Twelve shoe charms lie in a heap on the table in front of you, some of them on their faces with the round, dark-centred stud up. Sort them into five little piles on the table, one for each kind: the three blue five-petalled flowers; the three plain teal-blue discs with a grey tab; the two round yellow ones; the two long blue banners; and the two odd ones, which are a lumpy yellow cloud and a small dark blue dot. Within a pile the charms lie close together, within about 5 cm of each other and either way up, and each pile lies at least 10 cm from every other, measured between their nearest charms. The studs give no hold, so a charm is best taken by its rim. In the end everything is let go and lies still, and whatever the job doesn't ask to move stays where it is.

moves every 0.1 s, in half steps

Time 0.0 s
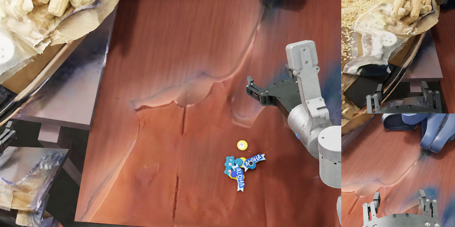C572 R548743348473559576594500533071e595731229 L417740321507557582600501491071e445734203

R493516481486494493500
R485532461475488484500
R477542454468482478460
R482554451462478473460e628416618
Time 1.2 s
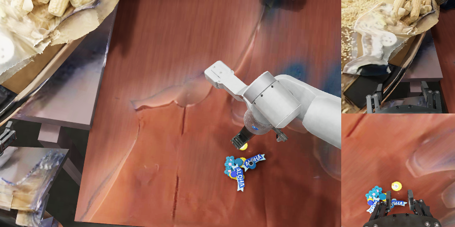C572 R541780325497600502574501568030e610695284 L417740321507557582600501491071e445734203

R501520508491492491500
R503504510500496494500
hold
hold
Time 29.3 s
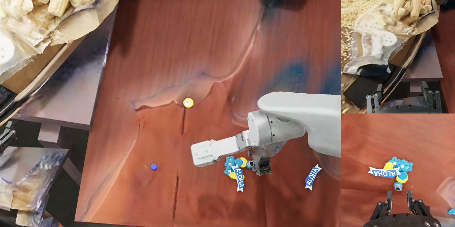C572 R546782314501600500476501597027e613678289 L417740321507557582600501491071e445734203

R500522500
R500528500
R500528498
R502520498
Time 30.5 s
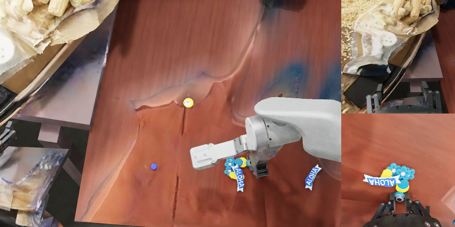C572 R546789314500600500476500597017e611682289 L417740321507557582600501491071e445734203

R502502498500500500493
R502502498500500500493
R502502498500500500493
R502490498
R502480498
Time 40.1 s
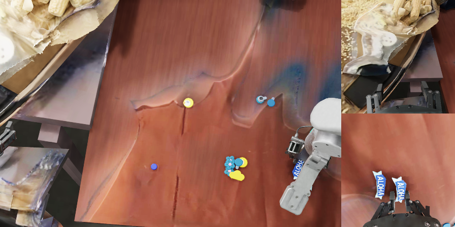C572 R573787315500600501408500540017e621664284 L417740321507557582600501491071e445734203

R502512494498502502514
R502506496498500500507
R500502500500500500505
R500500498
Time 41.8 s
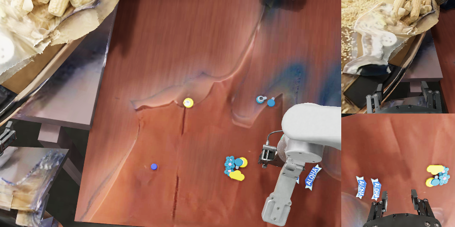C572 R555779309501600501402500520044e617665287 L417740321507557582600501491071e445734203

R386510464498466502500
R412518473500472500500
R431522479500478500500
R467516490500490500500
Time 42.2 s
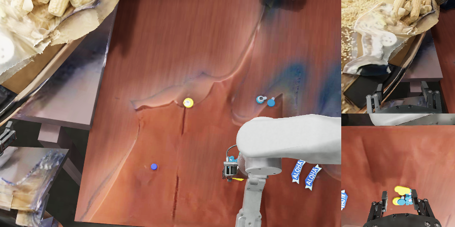C572 R538782304500600500400500503044e605669296 L417740321507557582600501491071e445734203

R488506495
hold
hold
hold
R498512502
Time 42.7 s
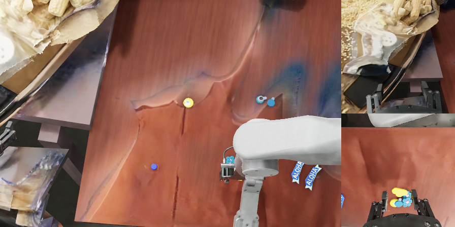C572 R537782304500600500400500502044e604670296 L417740321507557582600501491071e445734203

R498522504
R500528502
R502530500
R500522498
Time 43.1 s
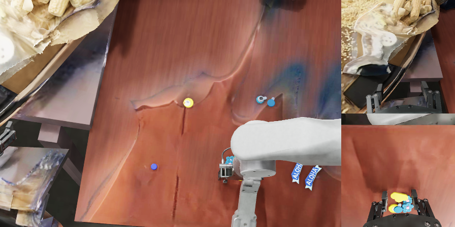C572 R537787305500600500400500502044e602672297 L417740321507557582600501491071e445734203

R500514498
R500506506
R501504512
R501504510500500498494
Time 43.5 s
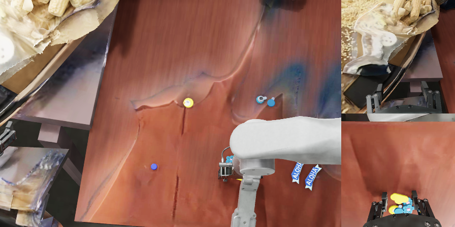C572 R537789306500600500400500502044e601673297 L417740321507557582600501491071e445734203

R500504504500500498494
R500504500500500500480
R502504500498500500483
R504504498498500500488
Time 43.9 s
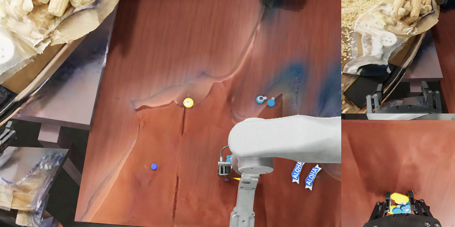C572 R537789306500600500400500502031e601673297 L417740321507557582600501491071e445734203

R504504500500500498492
R504504500500500498492
R504504498500500500492
R504492498
R504482498
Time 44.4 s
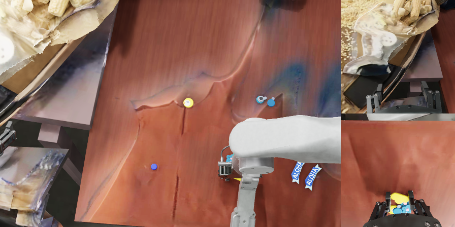C572 R537788306500600500400500502031e601672297 L417740321507557582600501491071e445734203

R502466502
R500454502
R498468504
R500488504
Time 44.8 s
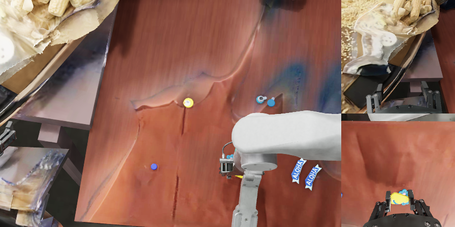C572 R537782306500600500400500502031e603669297 L417740321507557582600501491071e445734203

hold
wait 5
R474496502500522498490
R447494506500542498490
R411490509500560502490
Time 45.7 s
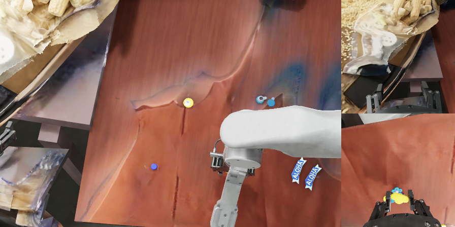C572 R531781307501600500403501524031e598672298 L417740321507557582600501491071e445734203

R397490510500576502490
R381494509500584502490
R377498509500588500490
R385512508500584500490
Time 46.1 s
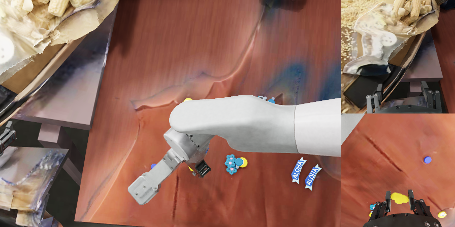C572 R509779311501600500436500577031e582681301 L417740321507557582600501491071e445734203

R391524506500578502490
R430540499498560502490
R458548495498544502490
R486538495498524500490
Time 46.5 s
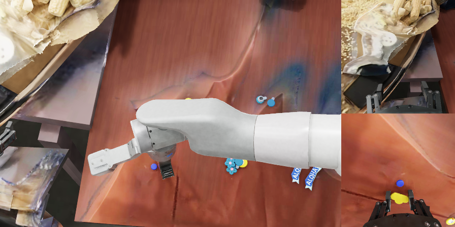C572 R497786312501600500470500595031e571693298 L417740321507557582600501491071e445734203

R493522491498508500490
R496508498500502500514
R498504498500500500507
hold
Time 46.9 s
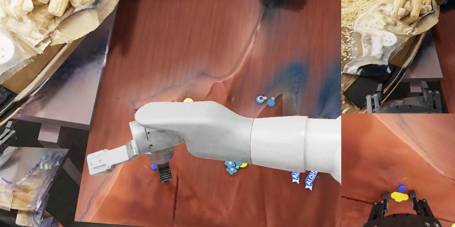C572 R496788311501600500472501596039e570695297 L417740321507557582600501491071e445734203

hold
hold
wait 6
R500486500
R500474500
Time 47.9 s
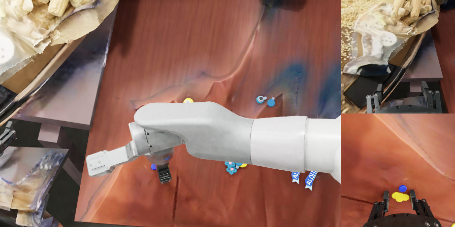C572 R496787311501600499472501596038e571694298 L417740321507557582600501491071e445734203

R524460506500490500487
R549454510500482500487
R587464516502476500491
R607474516502470500500
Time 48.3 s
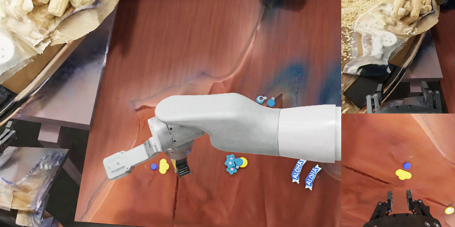C572 R507780312500600499458500591026e582686300 L417740321507557582600501491071e445734203

R621488517500470498500
R619494517500470498500
R615504515500472498500
R609510512500472498500
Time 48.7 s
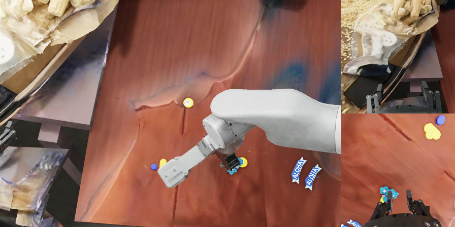C572 R530780315500600500438500579026e599678297 L417740321507557582600501491071e445734203

R588516508500478500500
R568516507500484500500
R536508505500492500500
R514502503
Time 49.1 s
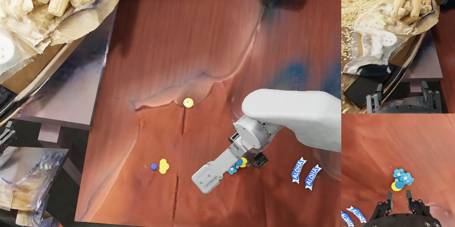C572 R541782316500600499431501572026e607676293 L417740321507557582600501491071e445734203

hold
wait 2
R502508502
R504516504
R504524502
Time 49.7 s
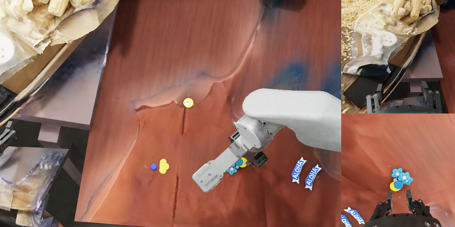C572 R541784317500600500431500572026e607677293 L417740321507557582600501491071e445734203

R500524498
R500518496
R500514496
R494508494
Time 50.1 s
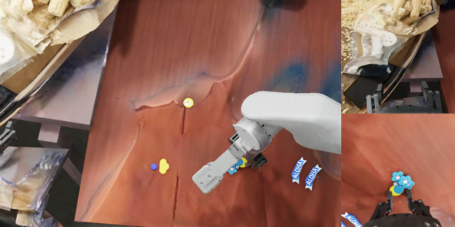C572 R541787317500600500431500572026e606678293 L417740321507557582600501491071e445734203

R489504489
R493504491
R496504494
R498504496500500500484
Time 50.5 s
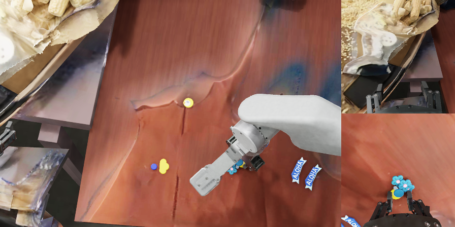C572 R540788316500600500431500572024e605679294 L417740321507557582600501491071e445734203

R500502496500500498484
R500502496500500498489
R498500498500500500494
R500500498498500500494
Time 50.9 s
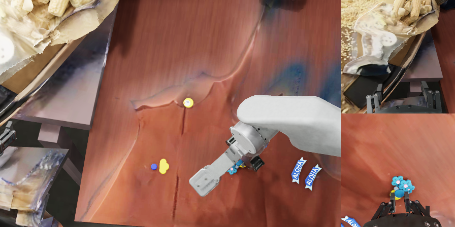C572 R540788316500600500431500572016e605679294 L417740321507557582600501491071e445734203

R500500498498500500494
R500490498500500500504
R500478498
R500468500
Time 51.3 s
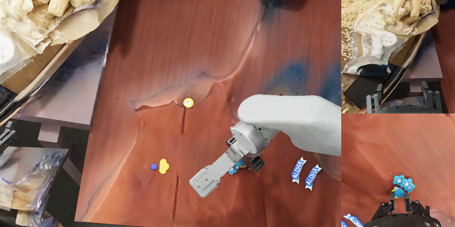C572 R540786315500600500431500572016e606678294 L417740321507557582600501491071e445734203

R500462502
R500474502
R500490502
hold
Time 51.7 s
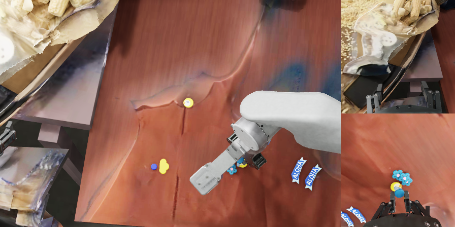C572 R540782316500600500431500572016e607676293 L417740321507557582600501491071e445734203

hold
R514494527500504500500
R528488556500506500500
R545484594500510500500
R554484610500512500500
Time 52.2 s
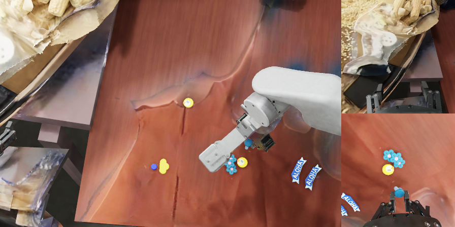C572 R546780328500600499434501575016e607674294 L417740321507557582600501491071e445734203

R557496619502514498500
R554510612502514498500
R535532575502510500500
R521550540500508500500
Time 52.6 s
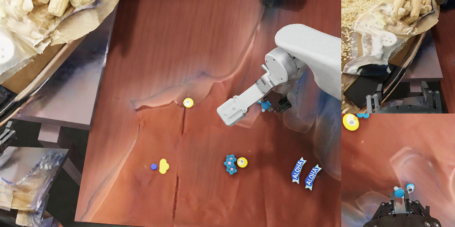C572 R555783347500600501440500580016e604676295 L417740321507557582600501491071e445734203

R505542508
R500524500
R498510498500500500514
R500506500500500500507
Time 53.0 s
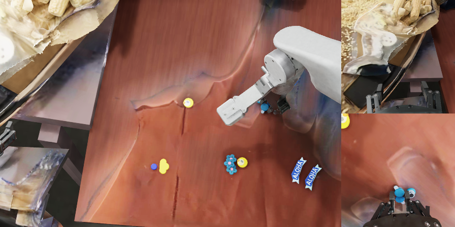C572 R556787347500600500441500581021e602678296 L417740321507557582600501491071e445734203

hold
hold
hold
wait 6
R500486500
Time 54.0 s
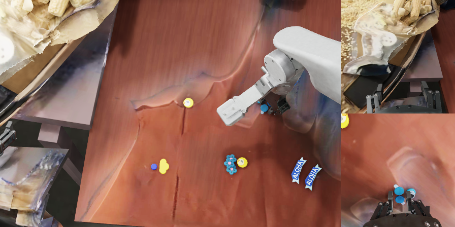C572 R556787347500600500441500581023e602678296 L417740321507557582600501491071e445734203

R500474500
R490458477500514500506
R479450454500528500506
R462462421500536502505
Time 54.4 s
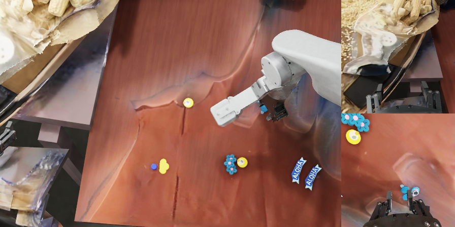C572 R553780340501600500453501588028e606676294 L417740321507557582600501491071e445734203

R453476400502542500500
R450496390500540500500
R452510392498538502500
R464520415498532502500
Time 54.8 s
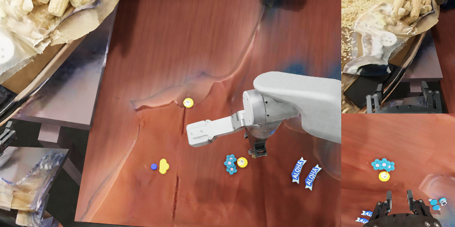C572 R544780321501600500481500598029e610679291 L417740321507557582600501491071e445734203

R473522434498524502500
R487514465500512500500
R493504485
hold
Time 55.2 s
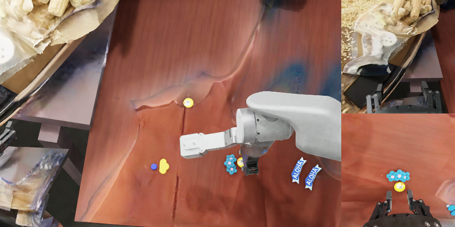C572 R541782314501600499489501599029e610684289 L417740321507557582600501491071e445734203

hold
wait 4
R500512500
R500522502
R502530500
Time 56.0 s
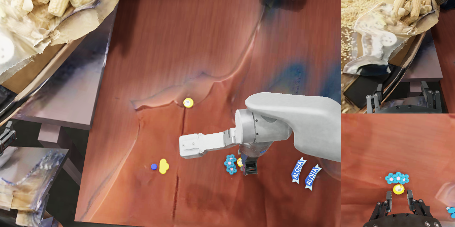C572 R541785315500600500489500599029e609685289 L417740321507557582600501491071e445734203

R502532498
R502524496
R500516498
R500508500
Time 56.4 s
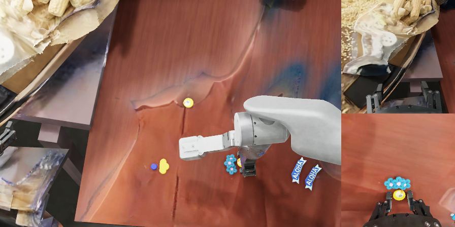C572 R541788315501600500489500599029e608687289 L417740321507557582600501491071e445734203

R502506500
R502504500500500500485
R502502498500500500485
R502502498500500500489
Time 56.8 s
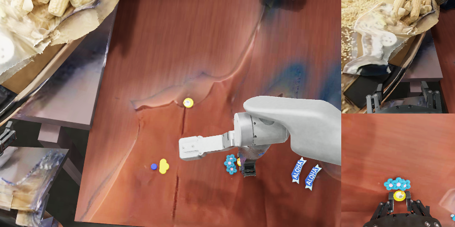C572 R541789315500600500489500599021e608687289 L417740321507557582600501491071e445734203

R502502498500500500493
R502502500500502500493
R502502500500502500493
R502490500
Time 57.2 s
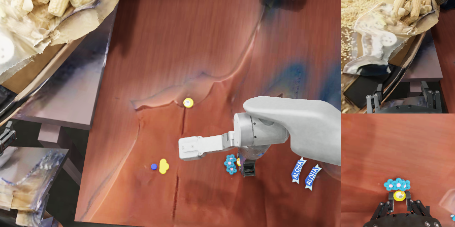C572 R541789315500600500489500599021e608687289 L417740321507557582600501491071e445734203

R502480498
R502466500
R502458502e510466507
R502470504e506472506
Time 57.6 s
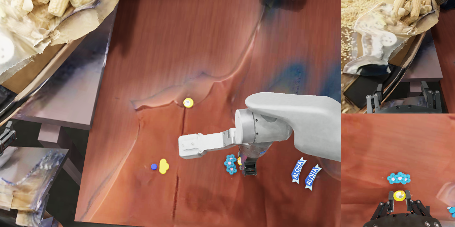C572 R540782314500600500489500599021e609684290 L417740321507557582600501491071e445734203

R506488506
R506500500
R504502500
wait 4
R482496527
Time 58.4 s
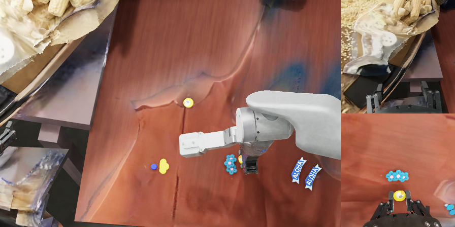C572 R541782315501600500489500599021e608682291 L417740321507557582600501491071e445734203

R460490555500504500490
R431486589500506502490
R418486608500508502504
R413496614502508500500
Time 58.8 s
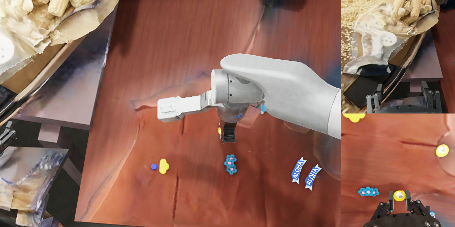C572 R528780333500600499494501600021e593682298 L417740321507557582600501491071e445734203

R416510610502506500500
R442534574500506500500
R469548542
R489542511
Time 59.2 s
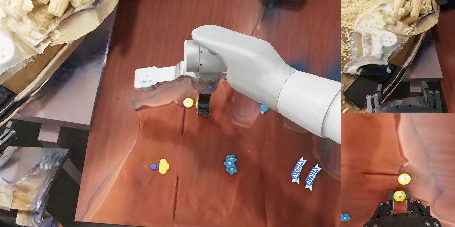C572 R518786346500600500497500600021e575686301 L417740321507557582600501491071e445734203

R496524500
R500510498500500500514
R500506498500500500507
hold
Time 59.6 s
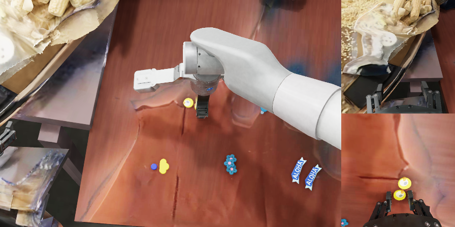C572 R518788346500600500498500600029e574687300 L417740321507557582600501491071e445734203

hold
hold
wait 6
R498486500
R498472500
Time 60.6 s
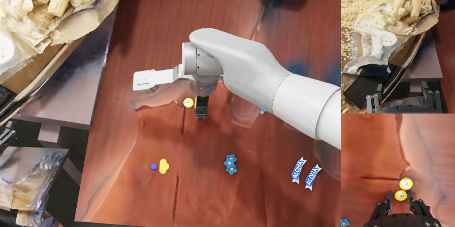C572 R517787346500600499497501600028e575686301 L417740321507557582600501491071e445734203

R504446500500500500540
R510428499500502500540
R523416494502502500531
R533412484502500500511
